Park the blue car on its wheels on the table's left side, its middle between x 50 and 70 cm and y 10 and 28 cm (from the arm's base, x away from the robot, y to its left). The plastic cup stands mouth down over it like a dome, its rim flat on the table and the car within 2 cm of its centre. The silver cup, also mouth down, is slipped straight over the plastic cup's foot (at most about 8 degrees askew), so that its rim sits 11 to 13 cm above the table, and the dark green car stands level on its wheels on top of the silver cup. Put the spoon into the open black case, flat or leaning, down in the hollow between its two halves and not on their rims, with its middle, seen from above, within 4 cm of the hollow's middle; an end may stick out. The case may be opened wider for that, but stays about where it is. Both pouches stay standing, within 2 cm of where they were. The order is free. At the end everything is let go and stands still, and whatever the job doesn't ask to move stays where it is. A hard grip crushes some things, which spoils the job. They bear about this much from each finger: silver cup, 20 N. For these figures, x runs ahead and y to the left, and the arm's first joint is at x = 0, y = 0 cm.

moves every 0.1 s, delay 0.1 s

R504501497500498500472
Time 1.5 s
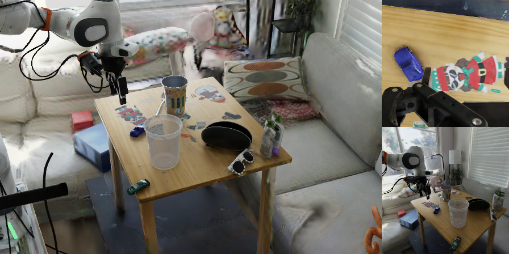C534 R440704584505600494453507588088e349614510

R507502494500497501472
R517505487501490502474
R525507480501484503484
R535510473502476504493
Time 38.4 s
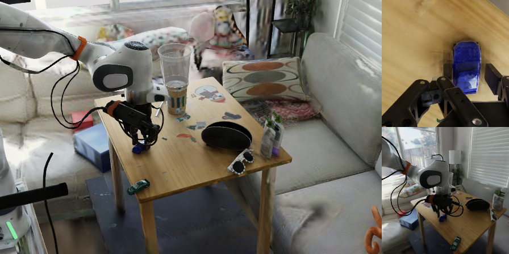C534 R463723543499600499418499557039e358613508

R498502498501498499482
R498501498501498499488
R497501498500499499488
R497501498500499499488
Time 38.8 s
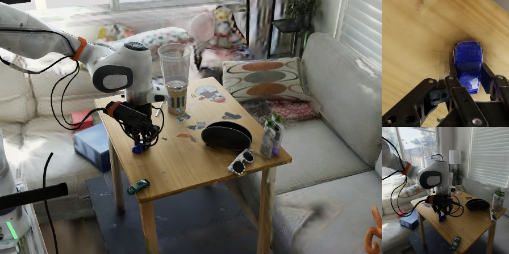C534 R463723544499600499417500556033e358613508

R497501498
R497501498
R497501498
R497501498
R497501498
R497501498
R497501499
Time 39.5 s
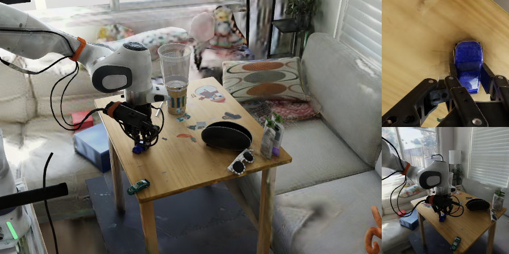C534 R463723543500600499417500556033e358613508

R498501499
R499501500
R499501500
hold
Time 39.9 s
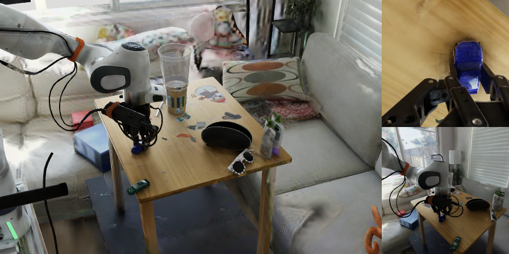C534 R462723543500600499417501556033e357613507

hold
R500496500
R500490500
R497479505501499501490
R494468509501498501490
R481468528500495501490
R470471546500492501490
R457482567500487501490
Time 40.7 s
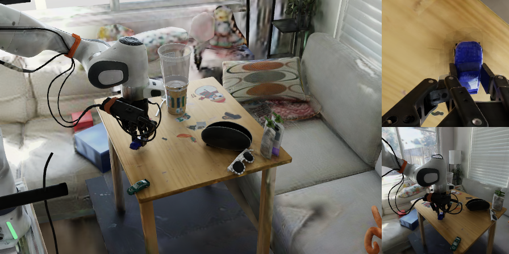C534 R459718547501600500414501551033e353613506

R449492579500485501490
R451498588501484502490
R457500592501483503490
R475496596502482503490
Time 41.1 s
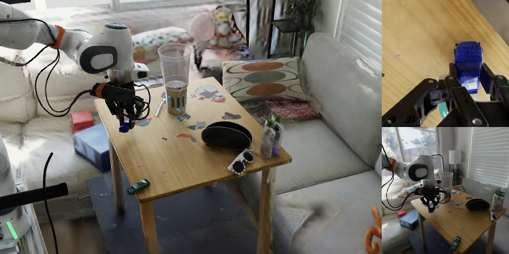C534 R445717570502600498406503533033e352613508

R493492601502482503490
R511490605502484503490
R523491606502484504490
R526498595501487505490
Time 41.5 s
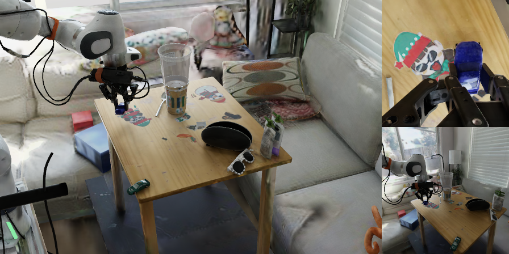C534 R443714597505600500401505515033e359614515

R526504582499489505490
R520514557498493505490
R514520537498496504490
R507519521498498504490
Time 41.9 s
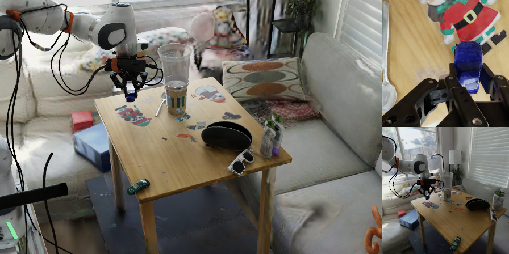C534 R448718615502600501400502506033e371617526

R504515513499499503490
R503508511
R503504511
R503502511
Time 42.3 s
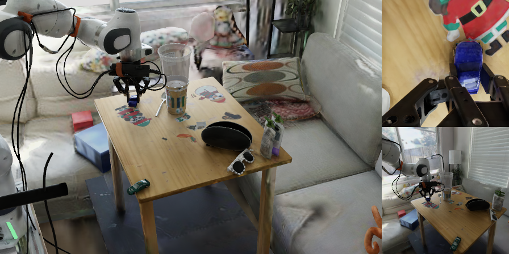C534 R449723615500600500400500505033e375619529

R503502510
R502501510
R502501510
R502500509500500500524
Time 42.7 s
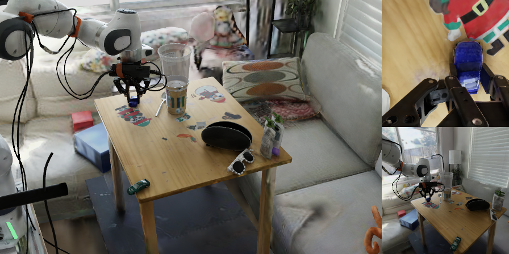C534 R449724616500600500400500505033e375619529

R502500509500500500524
R502500509500500501524
R501500509500500501516
R501500509500500501507
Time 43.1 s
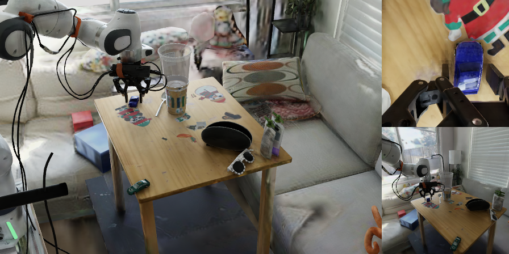C534 R449724616501600500400501505054e375619529

R501500510
R501500510
R501500510
R501500510
R501500510
R501499509
R501499507
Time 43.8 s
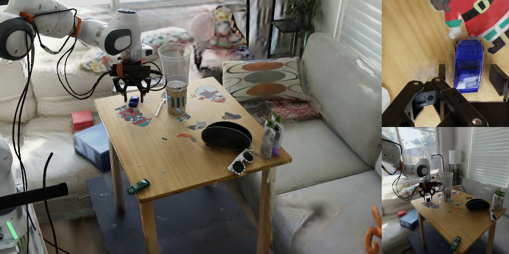C534 R449724617500600500400500505058e376619530

R501499504
hold
hold
hold
